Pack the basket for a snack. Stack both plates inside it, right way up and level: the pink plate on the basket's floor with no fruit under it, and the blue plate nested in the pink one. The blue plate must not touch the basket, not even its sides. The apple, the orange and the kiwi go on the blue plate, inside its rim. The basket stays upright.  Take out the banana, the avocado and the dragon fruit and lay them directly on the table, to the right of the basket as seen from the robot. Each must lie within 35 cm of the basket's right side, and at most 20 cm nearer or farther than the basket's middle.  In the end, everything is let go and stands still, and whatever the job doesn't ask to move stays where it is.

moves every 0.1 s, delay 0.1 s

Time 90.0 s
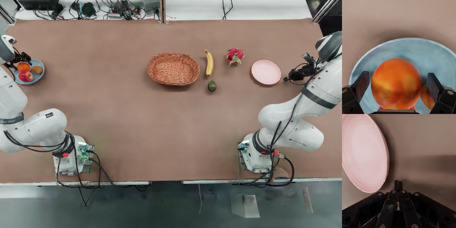C568 R697768420446584504584554491000e667631359 L259768441501600499590499544086e327641365

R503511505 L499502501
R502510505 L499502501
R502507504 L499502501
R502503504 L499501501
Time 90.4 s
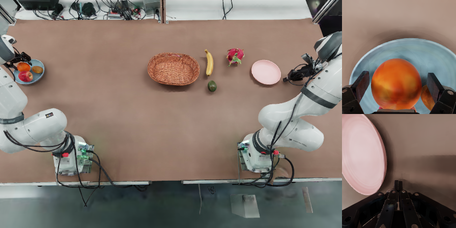C568 R698771421447585504584553491000e667632359 L259768441501600499590499544086e327641365

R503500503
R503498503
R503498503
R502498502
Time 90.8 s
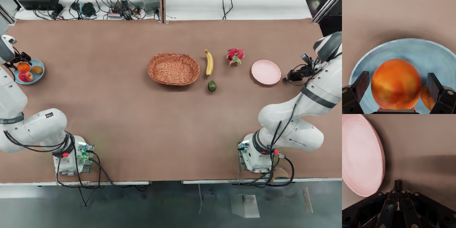C568 R698771421447585504584553492000e667632360 L259768441501600499590499544086e327642365

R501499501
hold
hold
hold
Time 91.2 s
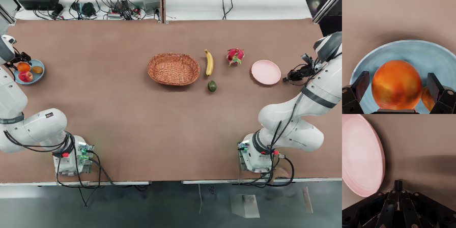C568 R698771421447585505585553492000e667632360 L259768442500600500590500544086e327641365

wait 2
R501489501 L500488499
R501480501 L500477499
R500470504 L500464499
R499461505 L501453496
R499460511499500500528 L497450489500501496460
R499462517498501500528 L492451482501502492460
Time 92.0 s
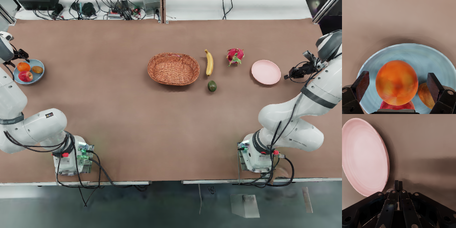C568 R699767424447585506584553494000e667632359 L258763444500600502590499544086e327640364

R495476521497501500526 L482464473503504486460
R491490524496501499513 L476477469506506482460
R491498515496501499500 L471490468507506479475
R494502506495501499500 L470498471508506479486
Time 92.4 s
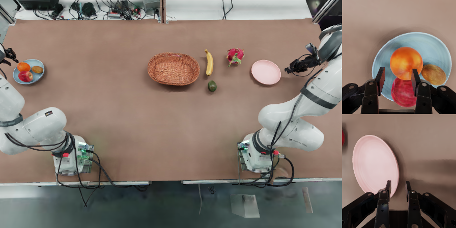C568 R698759432447584508584554495028e665630359 L253751437513599505591486539035e323637358

R499503499496501499500 L479502484505504485500
R503502497496501499500 L482509491505504486500
R504501496496501499500 L488512496504505487500
R504500497496501499500 L489512496504505487500
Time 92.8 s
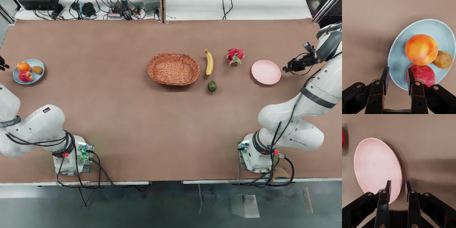C568 R696760434446584507584554495028e665631360 L245751428529595511589469534029e312642353

R504500496496501499500 L490509497503504490500
R503500496496501499500 L492509498503502492500
R503499496496501499500 L495509499502502494500
R503499495496501499500 L499508500502502495500
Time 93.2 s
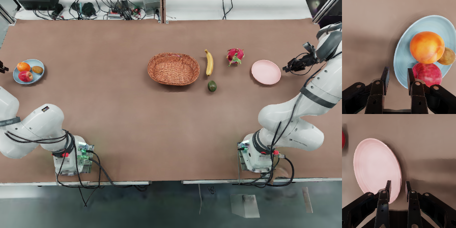C568 R696760434446584507584554495028e665631360 L242755426538592513587460530029e306650352

R503499495496501499500 L500507500501502495500
R503499495496501499500 L500506499501501495500
R503499495496501499500 L500506498501501495500
R503499495496501499500 L499507498501501495500
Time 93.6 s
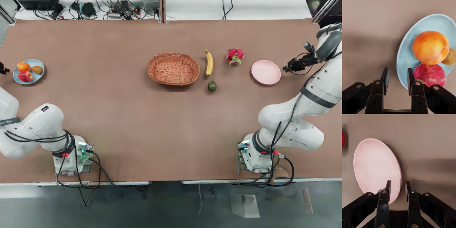C568 R696760434447584507584554495028e665631360 L241758426541590513586457528029e304654352

R502499495497501499500 L500505498501501495500
R501499496 L500503499501501496500
R501499497
R500499497 L502498500
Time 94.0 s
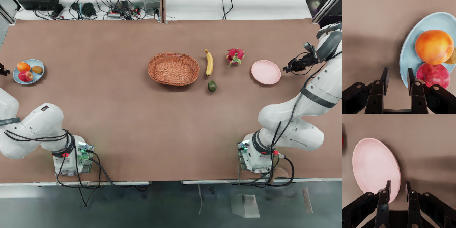C568 R697760434447585506584553493028e665631360 L241761425543589514585454527029e302657352

R500499497 L503497501
R500499497 L503496500
R500499497 L503497500
R500499497 L503497499
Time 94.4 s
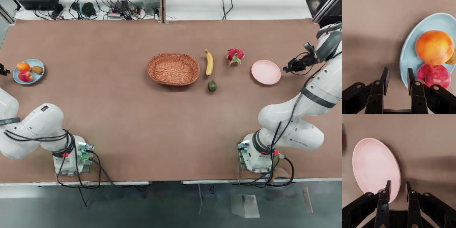C568 R697760434447585506584553493028e665631360 L240761426543589514585454526029e302658352

R500499498 L503497499
R500499498 L503497499
L503497499
L503497499
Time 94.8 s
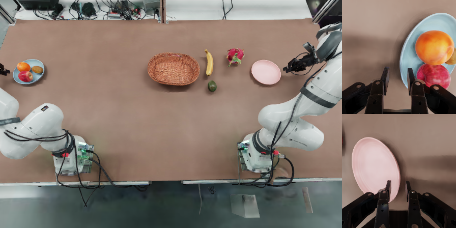C568 R697760433447585505585553492028e665631360 L241760426544589514585454526029e302658352

L502498499
hold
hold
hold
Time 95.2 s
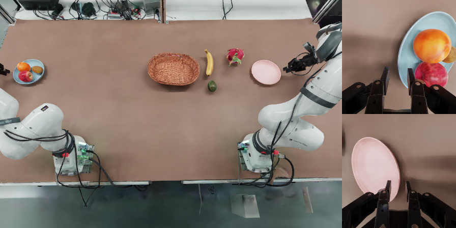C568 R697760433447585505585553492028e665631360 L241760425545588514584453526029e302658352

hold
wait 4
R495505500 L504503496500496500500
R491512500 L507507491500493500500
R487519501 L511514491499490501500
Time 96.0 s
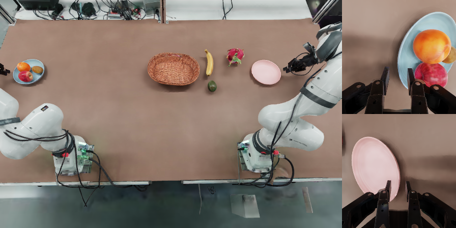C568 R697760433447585505584553492028e665631360 L241760426545588515584452526029e302658352

R485524502 L514516490498489501500
R488523503 L515509491498491501500
R490522503 L515505493498493501500
R491519504 L514503495498495501500
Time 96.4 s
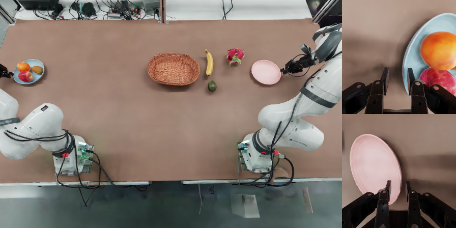C568 R694764432447584503584554492028e665632361 L243767425544588519581452533029e302657351

R492517504 L513503496498495501500
R493514505 L512503496498496501500
R493514505 L511503496498497502500
R493514505 L511503497498498502500
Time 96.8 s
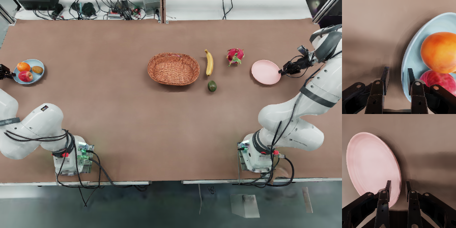C568 R692767432447585503584553492028e665633362 L244769425545587520580451535029e302656351

R494513505 L510501497498498502500
R493513506 L510501497498498502500
R493513506 L509502497498498502500
R494512506 L508501496498498502500
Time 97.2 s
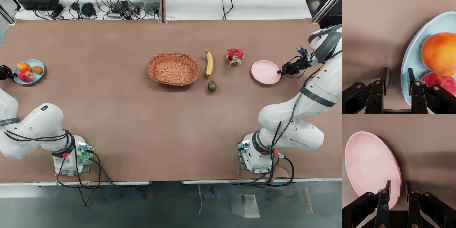C568 R691768432447585503584553492028e665634362 L246770425544587521580451535029e302656351

R495511506 L507500496498498502500
R495510506502501500472 L506498496498498502500
R496509506502501500472 L506498496498498502500
R496508506502501500474 L506498496498498502500
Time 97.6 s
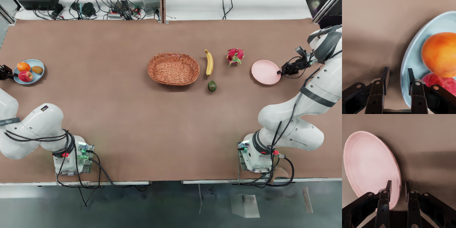C568 R691769432447585502584553492018e665634363 L246771426544587521580451535029e303656351

R496508506502501500491 L506498496498498502500
R497508505 L506498495498498502500
R497508505 L507498494
R497508505 L508499493
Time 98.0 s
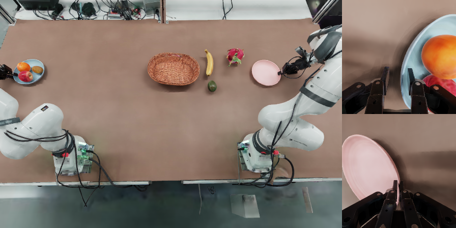C568 R691769432447585502584553492004e665634363 L246770426543588521580452536029e303655351

R497508505 L507502492
R497508505 L507504492
R497507504 L506505492
R498506503 L506504492
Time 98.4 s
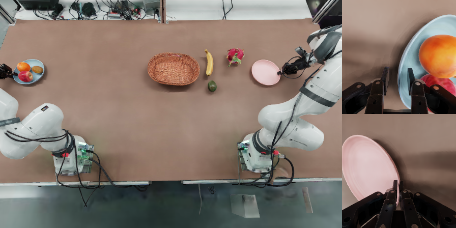C568 R691769433447584503584554491004e665634363 L246770426542588521580453536029e303654351

R498506503 L506504492
R498506503 L506504492
R498506503 L506504492
R498506502 L506503492
R498506502 L506503493
R498506502 L505503493
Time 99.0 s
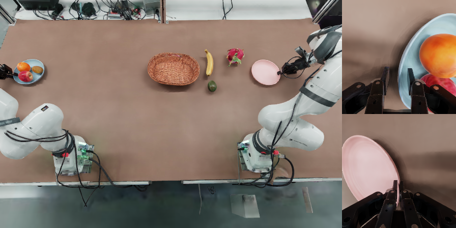C568 R690769433446584504584554492004e665634363 L246770426542588521580453536029e304654351

R498506502 L504502494
R498506502 L503502495
R498506502 L503502495
R498506502 L503502495
R498506501 L503502495
R498506501 L503502495
R498506501 L503502495
R498506501 L503501495
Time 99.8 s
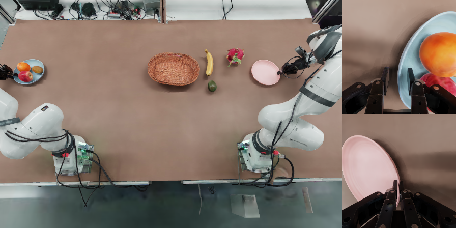C568 R690770433446584504584554492004e665634363 L247770426543588521580453537029e304653351

R498506501 L502501496
R498506501 L501500498
R498506501
R498506501
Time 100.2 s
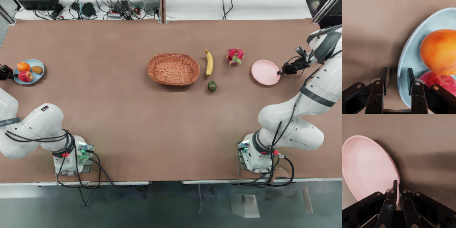C568 R690770433446584504584554492004e665634363 L248770425543588520580453537029e304653351

R498506501
R498506501
R498498501
R498491501
R497477501
R496463501
R492450500
R489439498
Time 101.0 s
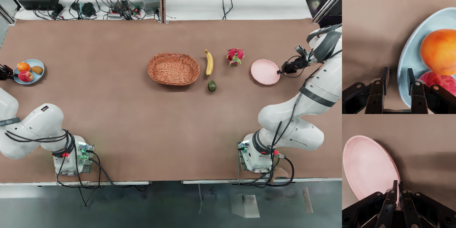C568 R690768435447585504584553493004e664633362 L248771425543588520580453537029e304653351

R484434493
R481434488498501499497
R479436485
R479439482497501499497
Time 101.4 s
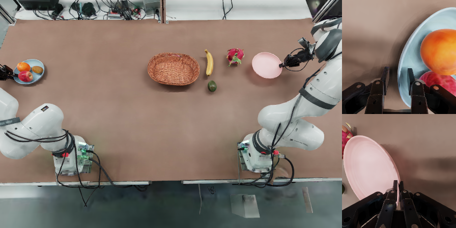C568 R686753438447585507584553494004e660626358 L248771425543588520580453537029e304653351

R479441481496500499497
R480442480496500499497
R480443481496500498497
R480443481496500498497
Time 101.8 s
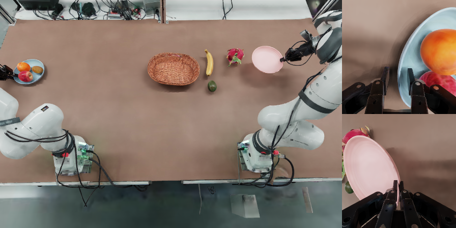C568 R680739438447584507584553494004e654619352 L248771425543588520580453537029e304653351

R474448481496500498497
R468454481496500498497
R461466481496500498497
R455476481496500498497
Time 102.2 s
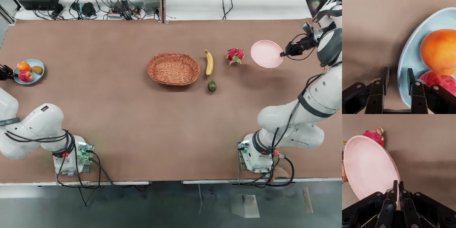C568 R672728438447585507584553494004e648614345 L248771425543588520580453537029e304653351

R453483481496500497497
R454487483497501497497
R454488485498501497497
R455488486498501497497
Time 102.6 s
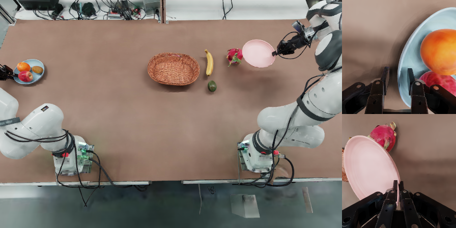C568 R658725437448585505585553494004e643610341 L248771425543588520580453537029e304653351

R454487487499502498497
R454486488499503498497
R454485489499503498497
R454485489500502498497
